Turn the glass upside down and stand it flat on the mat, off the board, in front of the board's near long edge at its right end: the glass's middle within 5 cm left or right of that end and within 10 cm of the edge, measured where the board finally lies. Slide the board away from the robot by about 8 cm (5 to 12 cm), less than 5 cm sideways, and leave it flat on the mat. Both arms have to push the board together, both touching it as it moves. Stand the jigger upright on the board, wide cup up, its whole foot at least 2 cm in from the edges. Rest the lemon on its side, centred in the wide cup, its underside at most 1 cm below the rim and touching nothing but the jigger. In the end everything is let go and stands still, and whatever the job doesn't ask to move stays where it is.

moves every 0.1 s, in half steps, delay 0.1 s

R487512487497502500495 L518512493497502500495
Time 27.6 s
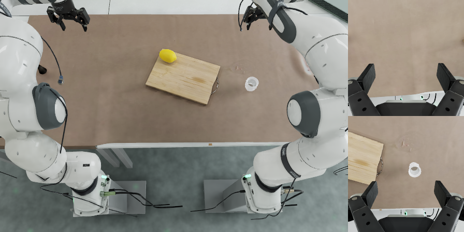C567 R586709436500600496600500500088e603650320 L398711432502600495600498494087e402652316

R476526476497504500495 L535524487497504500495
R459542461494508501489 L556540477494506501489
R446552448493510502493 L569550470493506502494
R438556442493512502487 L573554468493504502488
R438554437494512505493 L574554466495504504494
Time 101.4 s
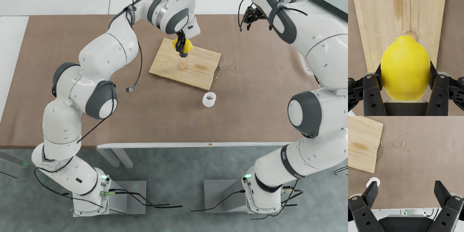C567 R586709436501600496600499500088e603650320 L510744440502600507468507405059e433671342

L512506501
L512506501
L512500504
L512496504
L512490504
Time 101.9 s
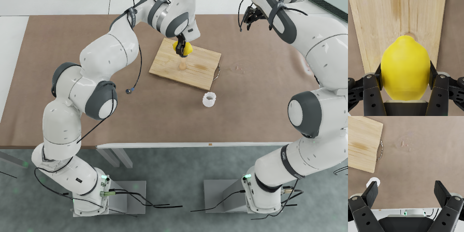C567 R586709436501600496600499500088e603650320 L510748439502600506468507405059e433671342

L511488506
L511488506
L511488506
L510490503
L509492502
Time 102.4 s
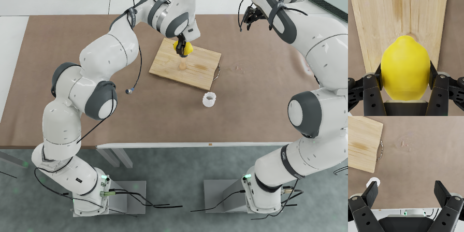C567 R586709436501600496600499500088e603650320 L511747440503600508468508406059e433671342

L504496501
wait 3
L500508503
L500514503
L500520503
L500524503
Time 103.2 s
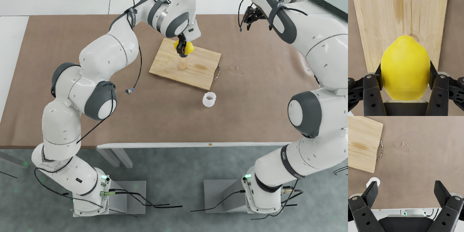C567 R586709436501600496600499500088e603650320 L511746440504600508468509406059e433670341

L499526504
L499526504
L498526506
L498526506
L500520507
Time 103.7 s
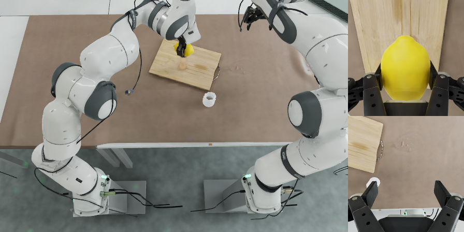C567 R586709436501600496600499500088e603650320 L511750439504600508468509406059e433670341

L500516507
L500510507
L500508507
L500508507
L500508507
L500508507
L501506506
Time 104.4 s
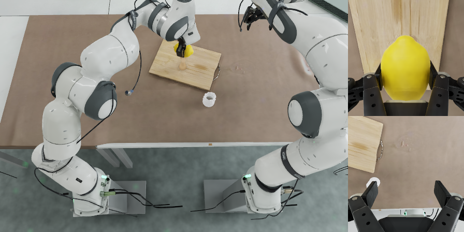C567 R586709436501600496600499500088e603650320 L511751439504600508468509406059e433671342

L501504506
hold
hold
hold
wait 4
L500500500499500502529
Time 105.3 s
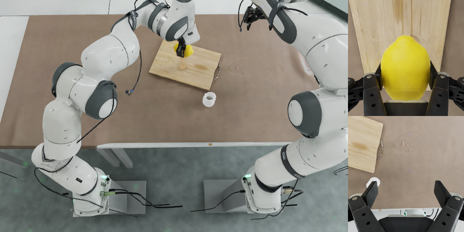C567 R586709436501600496600499500088e603650320 L511752440504600508468509406059e433671342

L501500498499500502529
L500500497499500502529
L498500496499500502520
L498498496499500502507
L498498496
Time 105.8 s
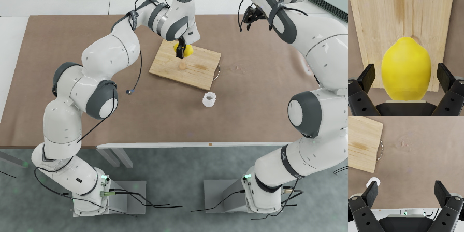C567 R586709436501600496600499500088e603650320 L511752441504600508469509405087e433672343

L498498496
hold
hold
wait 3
L500476497
L500450497
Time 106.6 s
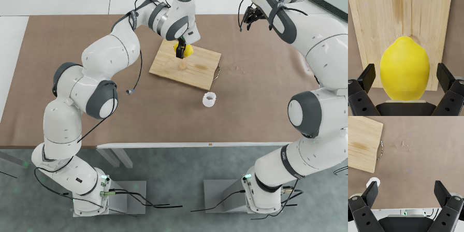C567 R586709436501600496600499500088e603650320 L511752440504600508468508405087e433671343

L495406494
L492372491
L466360469
L445360450
L422378430
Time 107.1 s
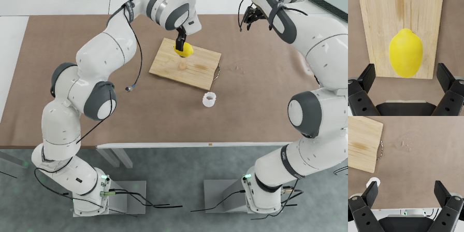C567 R586709436501600496600499500088e603650320 L510734439503600508469508405087e432669340

L406392415
L412422414
L422444417495504496500
L450474437494504495500
L473496456495506494500
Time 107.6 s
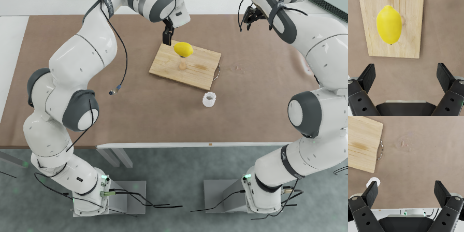C567 R586709436501600496600499500088e603650320 L496714429501599510470510405087e423659328

L489510471495506494500
L497516480495506494500
L499514484495504494500
L500508487496504492500
L500504490498504493500
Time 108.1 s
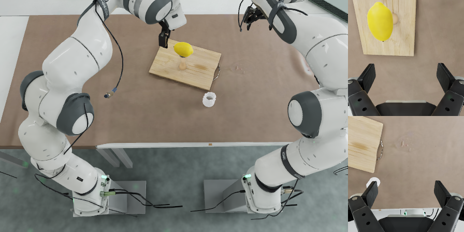C567 R586709436501600496600499500088e603650320 L494714426501600508469508405087e421657325

L499500494
L499498494
L500496497
hold
hold
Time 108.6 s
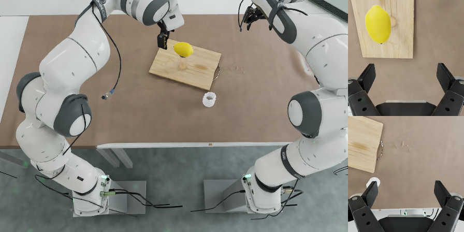C567 R586709436501600496600499500088e603650320 L494714424504600507468508406087e420656323

L502502504
L502502504
L502502504
L502502504
L502502504
L502502504
L502502504
L503502502
L503502502
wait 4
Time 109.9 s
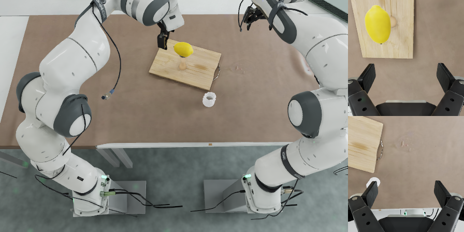C567 R586709436501600496600499500088e603650320 L494714424504600507468508406087e420656323

hold
hold
hold
hold
hold
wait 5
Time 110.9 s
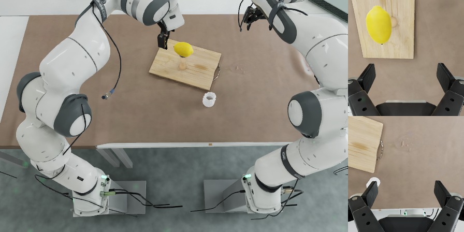C567 R586709436501600496600499500088e603650320 L494714425504600507468508406087e420656323

hold
hold
hold
hold
hold
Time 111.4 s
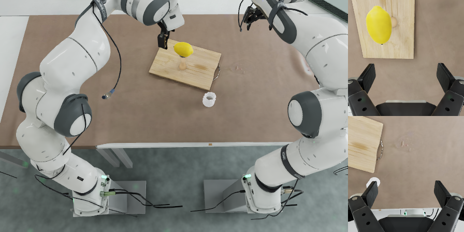C567 R586709436501600496600499500088e603650320 L494714425504600507468508406087e420656324

done
